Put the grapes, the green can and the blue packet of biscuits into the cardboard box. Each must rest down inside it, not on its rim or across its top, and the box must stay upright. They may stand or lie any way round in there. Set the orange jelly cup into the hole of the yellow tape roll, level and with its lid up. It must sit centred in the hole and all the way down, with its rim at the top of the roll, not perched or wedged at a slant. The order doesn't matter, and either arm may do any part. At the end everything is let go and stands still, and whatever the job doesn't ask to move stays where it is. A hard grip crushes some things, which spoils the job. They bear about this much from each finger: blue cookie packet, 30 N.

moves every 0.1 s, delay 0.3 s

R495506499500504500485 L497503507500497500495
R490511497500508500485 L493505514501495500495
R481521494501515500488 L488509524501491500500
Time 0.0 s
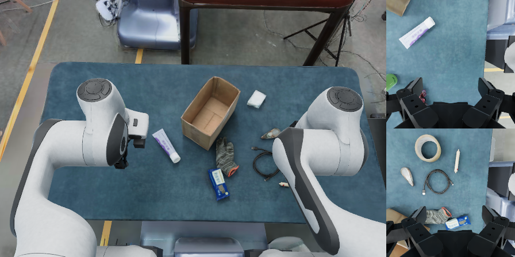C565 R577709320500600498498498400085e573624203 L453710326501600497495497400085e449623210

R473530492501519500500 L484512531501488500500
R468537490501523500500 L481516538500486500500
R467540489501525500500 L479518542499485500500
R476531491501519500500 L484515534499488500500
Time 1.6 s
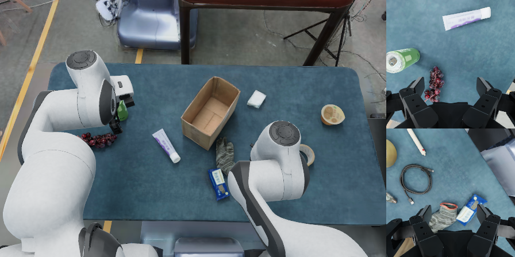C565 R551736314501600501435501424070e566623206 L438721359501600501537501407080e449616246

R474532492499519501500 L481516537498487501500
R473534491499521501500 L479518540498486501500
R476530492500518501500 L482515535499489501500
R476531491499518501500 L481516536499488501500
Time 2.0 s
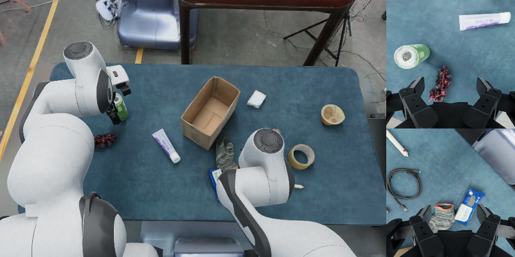C565 R544743312501600500423501436070e564622211 L434725368501600501548500412080e447617257

R476530492499517501500 L482516535499488501500
R477529492499517501500 L482515534499488501500
R483524494499513501500e490496525 L486512526499492501500
R485521495499511501500e490496523 L488511523499493501500
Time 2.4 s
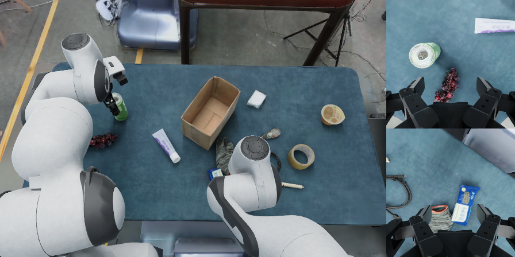C565 R538750311501600501413501451070e562620217 L430728377501600501558500418080e446619267

R488518497499511501500 L489510520499493501500
R489516498499510501500 L490509519499493501500
R490515499499509501500 L490509517499494501500
R490514500499508501500 L491508514499495501500
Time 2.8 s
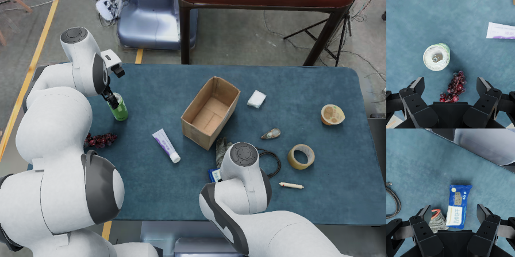C565 R533756309501600501408501461070e560619223 L427730384501600501564500423080e444622274

R490513500499508502500 L491508513499495501500
R490512500499507502500 L492508512498495501500
R490512500499507502500 L492507512498495501500
R492511500499506501500 L493507510498496501500
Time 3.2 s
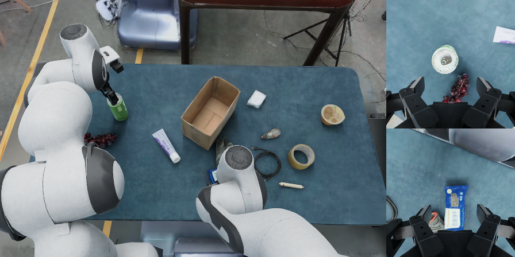C565 R531759308502600501405502467070e559619226 L426732388501600501567500426080e444623278

R494509500499505501500 L494506507498497501500
R495507501499504501500 L495505504
R497506501499503501500 L496504501
R497505502 L496504500
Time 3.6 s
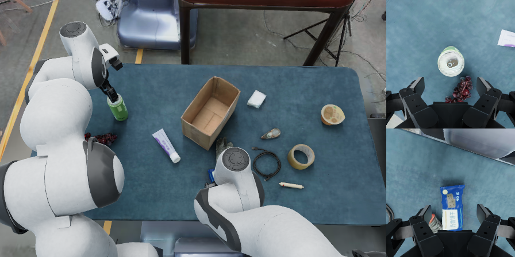C565 R529760308501600501404501472070e559618228 L425732390500600501569501428080e443625280

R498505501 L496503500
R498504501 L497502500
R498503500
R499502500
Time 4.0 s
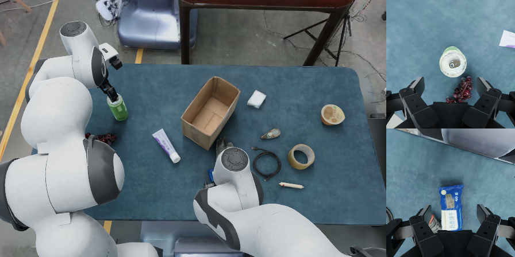C565 R528761308501600501404501473070e558618230 L424733391500600500570500429080e443625281

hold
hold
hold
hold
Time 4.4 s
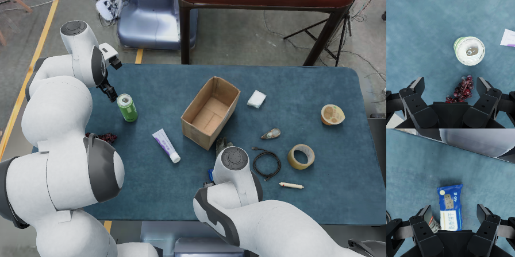C565 R528762308500600500403500474070e558618232 L423734391500600499570500429080e443626282

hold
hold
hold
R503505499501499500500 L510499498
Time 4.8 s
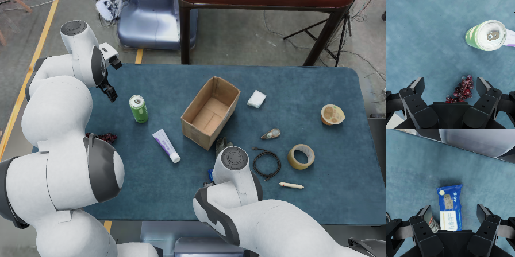C565 R528762308500600500403500474070e558618232 L423734391500600499570500429080e443626282

R506512498501498500500 L519499496
R509523496500497500500 L533498494
R510530493499497500500 L541497492
R510532493498496500500 L542496489
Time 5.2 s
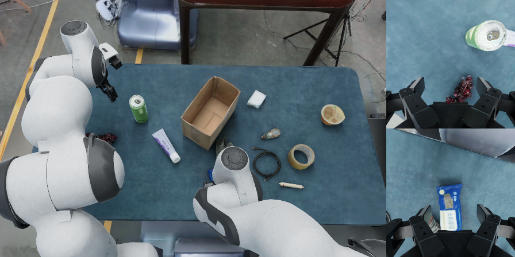C565 R528762308500600501403500474070e558618234 L424734391500600499571500429080e443626282

R507530493498497500500 L537495487
R504526493 L529494486
R501522493 L523494487
R501518493 L518495488
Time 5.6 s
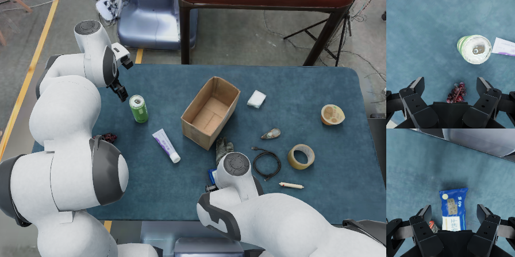C565 R531769307501600502404501472070e559618242 L435734391500600499570499429080e445625282

R501515494 L516496488
R502513494 L514496489
R502512494 L514496490
R502512493 L514496490
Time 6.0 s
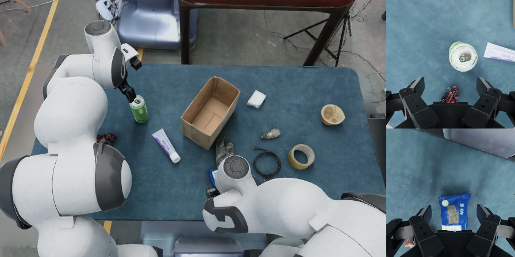C565 R531774307500600501404501471070e561618252 L441733390500600499570499429080e447624280

R503512493 L514496490
R503510494 L511497490
R504508495 L508497491
R502505496 L506497492
